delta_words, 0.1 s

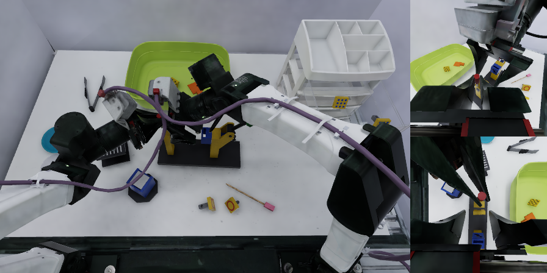R -65 545 327, -77 63 3, 2 -2 100, 63. L -100 508 334, 79 2 61, 61 0 -79, 13. Camera 704, 2 87 49, 100 -3 0

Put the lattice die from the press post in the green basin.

R left 5 down 22 away 3 cw 1 tipright 1 open 1 L right 0 close 13
